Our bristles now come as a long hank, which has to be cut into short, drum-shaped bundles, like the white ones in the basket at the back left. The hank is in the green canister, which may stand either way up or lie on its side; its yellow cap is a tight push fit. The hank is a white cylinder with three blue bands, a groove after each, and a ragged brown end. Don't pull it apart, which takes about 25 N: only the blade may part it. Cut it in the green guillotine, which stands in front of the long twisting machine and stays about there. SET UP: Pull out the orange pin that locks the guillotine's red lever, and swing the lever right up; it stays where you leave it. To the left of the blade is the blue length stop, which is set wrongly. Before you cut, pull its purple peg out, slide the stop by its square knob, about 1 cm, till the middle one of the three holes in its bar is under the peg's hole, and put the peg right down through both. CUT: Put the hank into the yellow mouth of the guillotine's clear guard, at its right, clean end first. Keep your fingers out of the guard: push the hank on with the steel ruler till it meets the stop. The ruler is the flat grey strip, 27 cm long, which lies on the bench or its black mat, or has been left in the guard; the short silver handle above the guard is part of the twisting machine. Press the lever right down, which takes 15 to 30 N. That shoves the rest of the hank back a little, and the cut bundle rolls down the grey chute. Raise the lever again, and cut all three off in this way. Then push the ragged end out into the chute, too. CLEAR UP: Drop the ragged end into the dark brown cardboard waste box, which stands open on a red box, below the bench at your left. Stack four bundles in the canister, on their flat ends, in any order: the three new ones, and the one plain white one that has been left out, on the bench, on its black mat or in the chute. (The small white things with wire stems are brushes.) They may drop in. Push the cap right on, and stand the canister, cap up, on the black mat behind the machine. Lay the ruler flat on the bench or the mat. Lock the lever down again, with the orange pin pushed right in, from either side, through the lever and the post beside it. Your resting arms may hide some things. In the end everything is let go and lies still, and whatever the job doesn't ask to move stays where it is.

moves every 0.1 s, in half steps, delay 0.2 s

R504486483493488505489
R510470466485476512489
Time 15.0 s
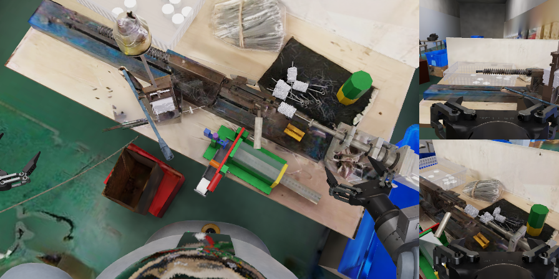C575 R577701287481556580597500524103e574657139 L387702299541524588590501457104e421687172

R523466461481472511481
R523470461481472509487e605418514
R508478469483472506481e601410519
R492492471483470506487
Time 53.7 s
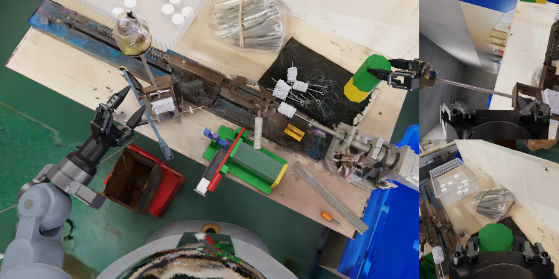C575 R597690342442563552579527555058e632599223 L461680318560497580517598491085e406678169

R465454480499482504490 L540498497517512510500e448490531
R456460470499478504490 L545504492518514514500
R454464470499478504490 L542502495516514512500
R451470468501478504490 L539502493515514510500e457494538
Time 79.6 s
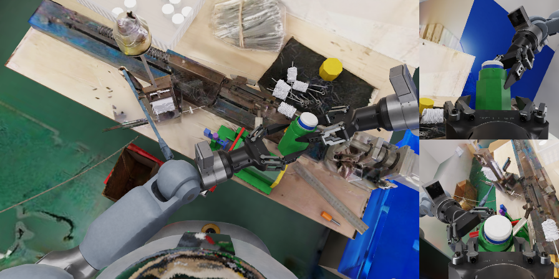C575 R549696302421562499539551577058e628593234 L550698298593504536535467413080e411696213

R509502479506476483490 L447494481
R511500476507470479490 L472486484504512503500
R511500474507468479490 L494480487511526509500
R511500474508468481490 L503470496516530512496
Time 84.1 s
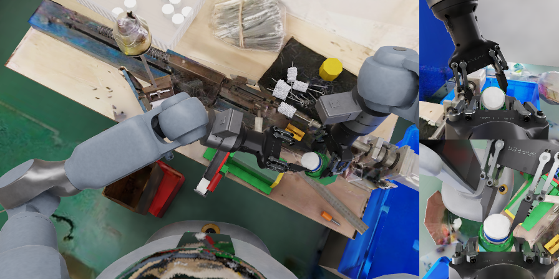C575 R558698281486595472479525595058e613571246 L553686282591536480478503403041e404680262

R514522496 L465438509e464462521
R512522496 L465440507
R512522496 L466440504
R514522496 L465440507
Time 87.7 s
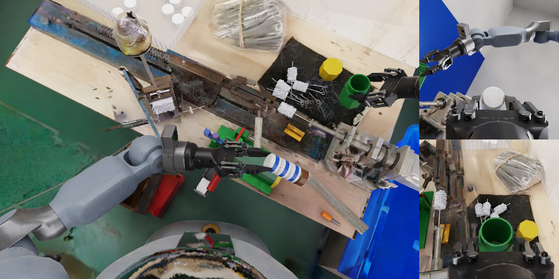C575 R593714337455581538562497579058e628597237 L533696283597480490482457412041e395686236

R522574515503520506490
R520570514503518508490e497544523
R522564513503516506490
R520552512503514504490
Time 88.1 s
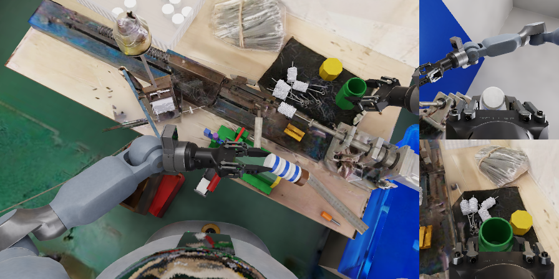C575 R597727341457577546572499569058e627604242 L533696283597480490482457412041e395686236

R513540510503512504490
R511532507502510502490
R506528503
R502522502
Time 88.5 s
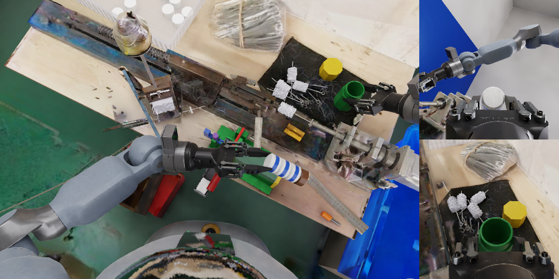C575 R600736343459575551578499563058e626610246 L533696283597480490482457412041e395686236

R500518502
R502516500
R502516500
R502514500
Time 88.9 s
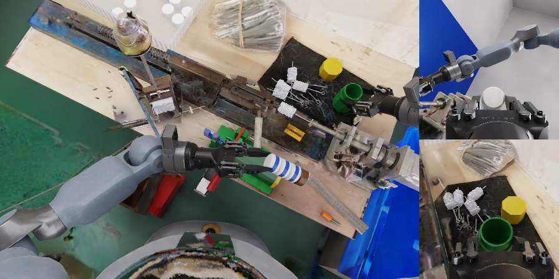C575 R600739343459575552578499563058e625612248 L533696283597480490482457412041e395686236

R502514502
R502510502
R502506500
hold
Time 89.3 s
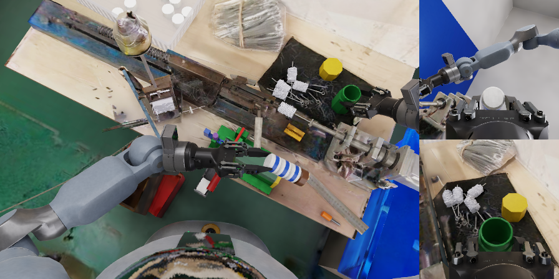C575 R600742343459575552578499563058e625613249 L533696283597480490482457412041e395686236

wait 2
R502504500
R502506500
R500506500500500500518
R498502502500500502518
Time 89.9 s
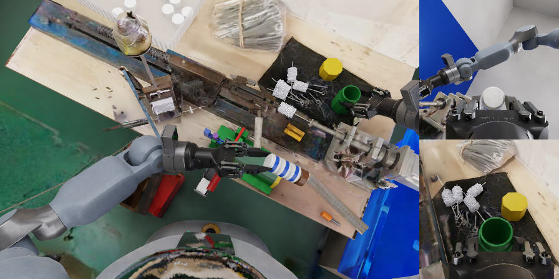C575 R600742343460575552578499562058e625614249 L533696283597480490482457412041e395686236

R500500502500500500515
R502502498498500500505
hold
hold
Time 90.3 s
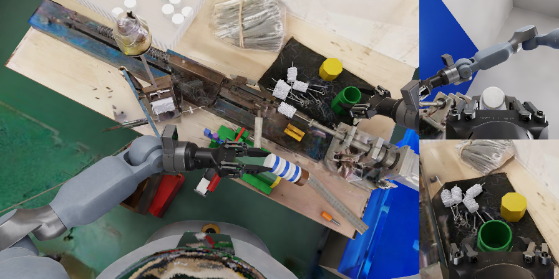C575 R600743343459575552578500562074e625614250 L533696283597480490482457412041e395686236

hold
R512480484
R522460471
R530446466
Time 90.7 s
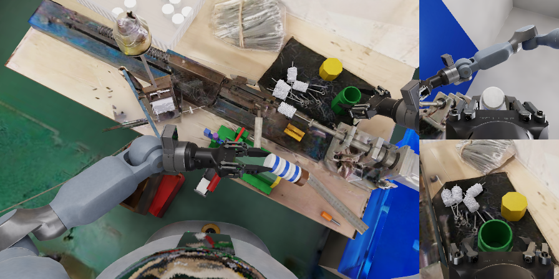C575 R600742342459575551578500563075e626613247 L533696283597480490482457412041e395686236

R524446465
R500424466492490501500
R477404465484482502500
R460392473484478502495
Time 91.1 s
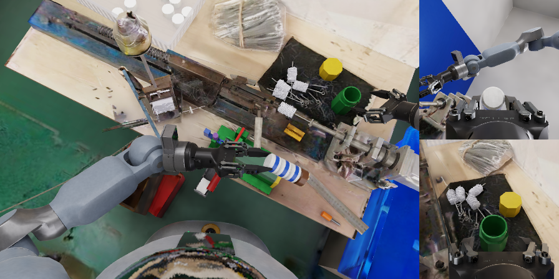C575 R605731333458578547577502564075e629607237 L533696283597480490482457412041e395686236

R459402465482478502495
R449424452482476502494
R442438445484476504500
R442460441486478504500e505496475
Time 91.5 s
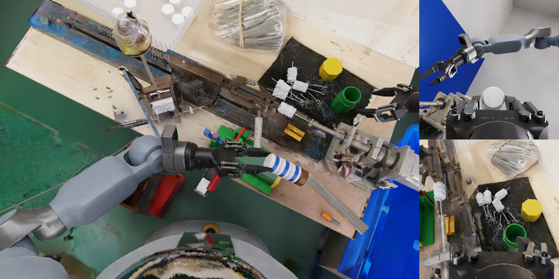C575 R597712326451582529565512575070e631601229 L533696283597480490482457412041e395686236

R447474447488482504500
R447478450490484503500
R447482449490482503500
R446488445490482503500
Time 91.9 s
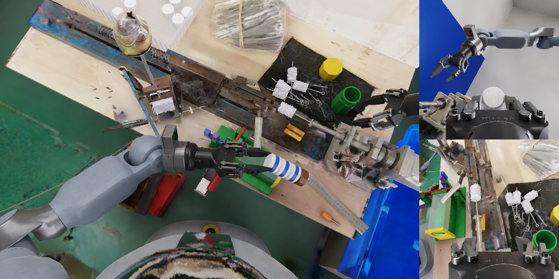C575 R586706315446583514554521582069e631599226 L533696283597480490482457412041e395686236

R448490444490484503500
R465492466494490503500
R465492464494490503495
R457492451490486503495
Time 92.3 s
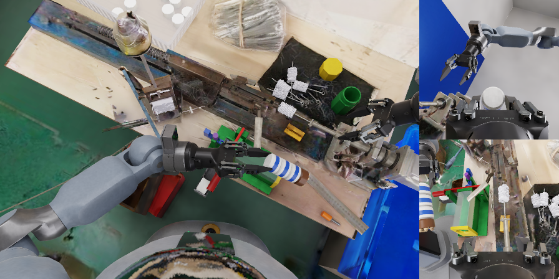C575 R577704306444583504545527585069e631598225 L533696283597480490482457412041e395686236

R446488443488482504500
R467494464494488501500
R465492464494488503500
R458492453490486503500
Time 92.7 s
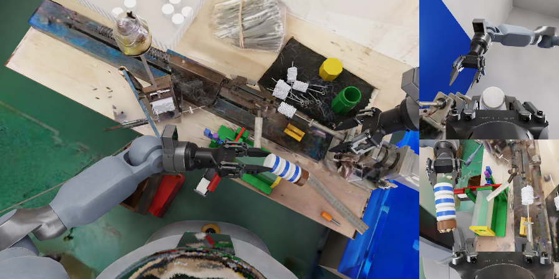C575 R569702297443582494536532587064e631597225 L533696283597480490482457412041e395686236

R451490446490484503500
R467492462494488503500
R476492469495492505500
R478492471495494505500
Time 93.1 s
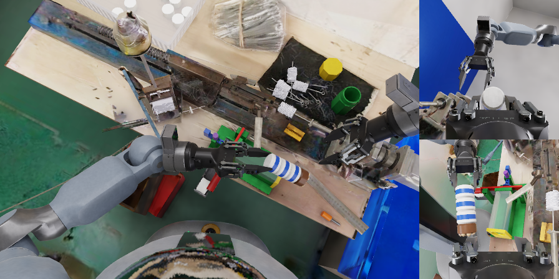C575 R561701289442580484528538588064e631596226 L533696283597480490482457412041e395686236

R478492471497494504500
R480492474497494504500
R487494479497496504500
R490496483
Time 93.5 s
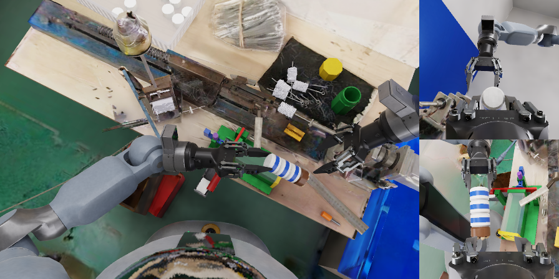C575 R558699284440578479523541588064e631596226 L533696283597480490482457412041e395686236

R490496485498498502500
R490496485
R490496487498498502500
R490496487499496504500
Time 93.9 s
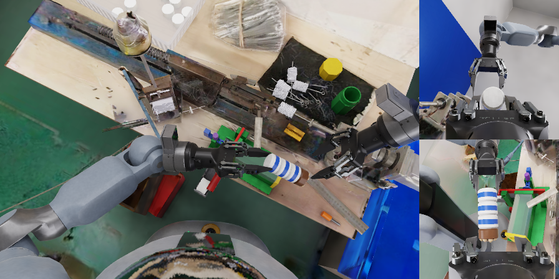C575 R556698281440577478521542588064e631596225 L533696283597480490482457412041e395686236

R493498491
R497500492
R497500496
hold
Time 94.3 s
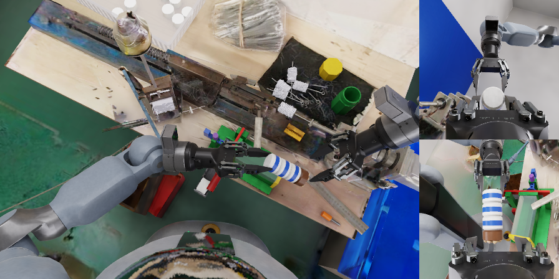C575 R555698280439576476519543588064e631596224 L533696283597480490482457412041e395686236

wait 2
R495504493501502506500
R492510485501506510500
R482526482499504508500
R470536486
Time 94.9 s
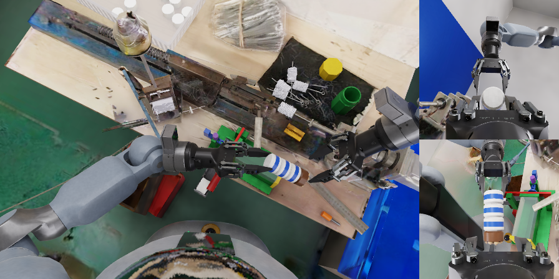C575 R554699278436573478519543588064e631597224 L533696283597480490482457412041e395686236

R474528489
R483516490
R492506497500500500466
R496502499500500500466
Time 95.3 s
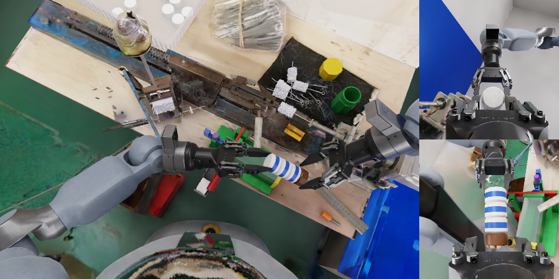C575 R550704276435572478519544588064e631599225 L533696283597480490482457412041e395686236

R498500502500500500475
R498500500500500500490
R498498500500500500490
R498498498500500500490
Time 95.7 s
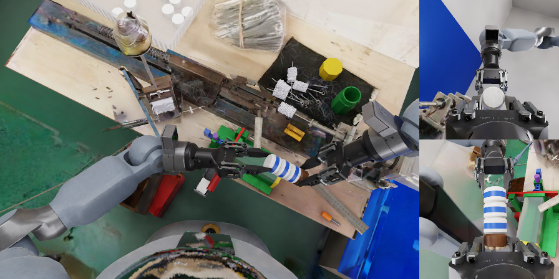C575 R549705276435573478519544588041e631599226 L533696283597480489481457412041e395686235

L500500500500498500518
L500500502500498500518
L500502500500500500515
L498504500500500500505
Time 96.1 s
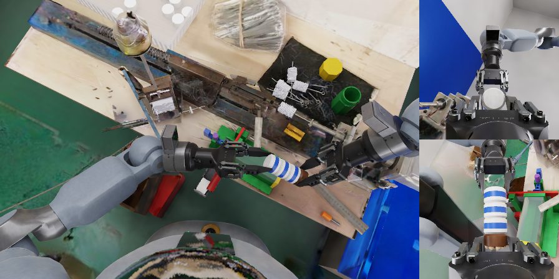C575 R549704276435572478519544588041e631599226 L533695283597480490482457412053e395687235

hold
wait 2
L470508504
L442514506
R526516495489492495490 L455516508
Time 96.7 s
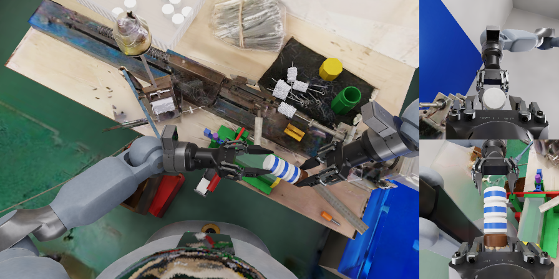C575 R549704276435572478519544588041e631598228 L532695283597479490481457412057e394686235

R549532490477486491490 L484508504
R567536487486488484490 L490504487512506502500
R573528484498492482490 L481508476523512505500
R552514483500494488490 L480508483521512505500
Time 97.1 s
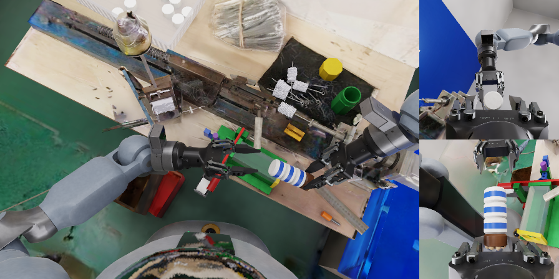C575 R557709274442574467516551585041e629596233 L525698283597480488481459411057e391684235

R545520486510500485490 L479510479525512507500
R548530484519504479490 L474516469532516510500
R528544482521510479490 L470514468534518510496
R507550491524512481490e519556411 L472510467533518508500e485484506
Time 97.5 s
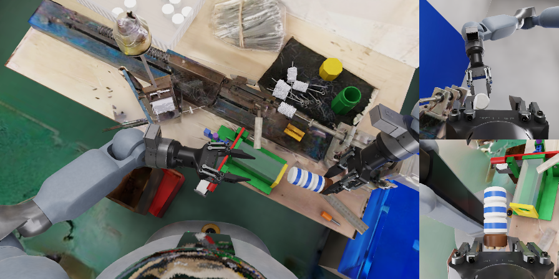C575 R569715270453583472522542588041e631598225 L520701278596489476474476407057e388681237

R493558493524514481490e512560424 L471512465534516510495e482484504
R485562496522516481490 L472508469534516510500
R481564496522516481490 L470508468535518507500
R483562494518516484490e500508500 L474506471533516506500
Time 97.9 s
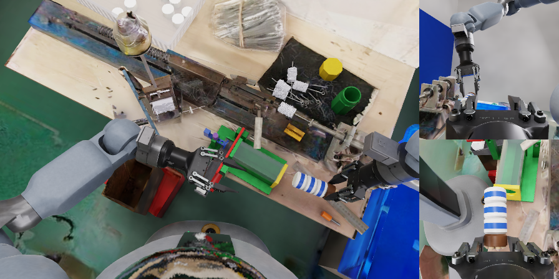C575 R571727271465593492537522590041e634606211 L514704272593504463463496407053e385677239

R484540484509510491490 L483506480519510506500
R489532489507506491490 L486502484515510504495
R492534501511508491490e496478547 L486506484517510506495
R491534491509506491490 L486506486517508506500
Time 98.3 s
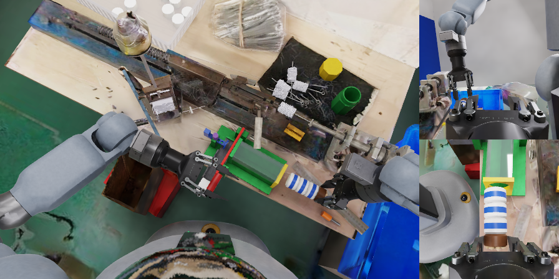C575 R570736271474596506548508588041e634608211 L510705268589514457455510411052e381674240

R492528489505506493490 L488502487512508502500
R491520491503504496490 L491502491510506501500
R496510497e493482539 L491504491510506503500e488480514
R496504497e493478537 L489504491513506504500e486478514
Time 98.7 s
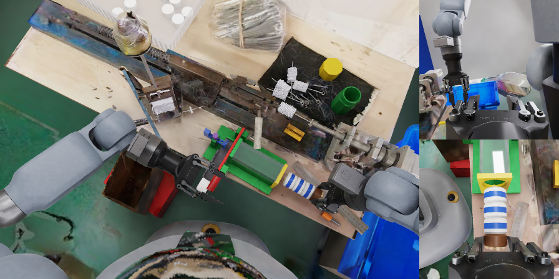C575 R569742271480597512552500585041e633606218 L508706266586520454451517415049e380671241

L489504491515508504500
L489504491513508504500
L489504489513508504500
Re492478531 L491502493510506503500
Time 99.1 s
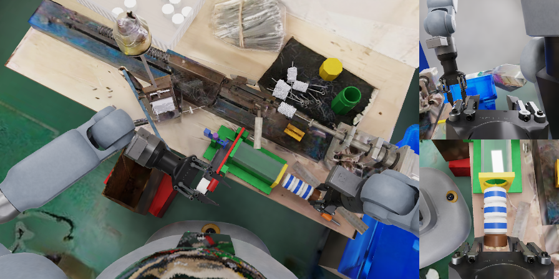C575 R568743270480597512552500585041e632603223 L506707265584527452446523419049e378669243

Re492478531 L495498495
hold
hold
hold
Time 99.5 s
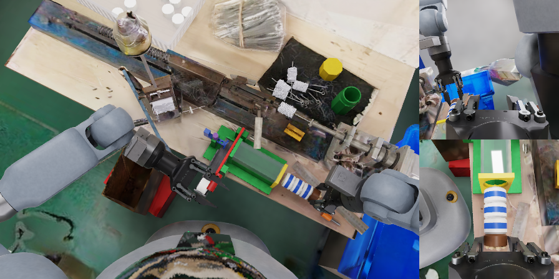C575 R569743270480597512552500586041e632601226 L505707264582530452444526421049e377668243

hold
hold
hold
hold
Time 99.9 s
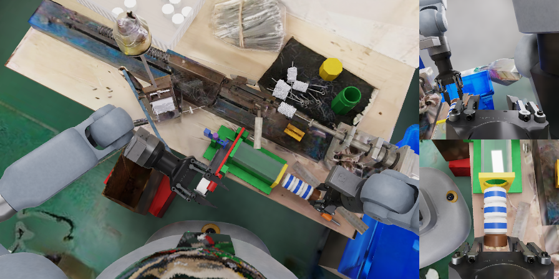C575 R568743270480597512552500586041e632601226 L505707264582530452444526421049e377668243

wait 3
R498500502
R495500505502500502490
R495500507
R495500505502500502490e493486521
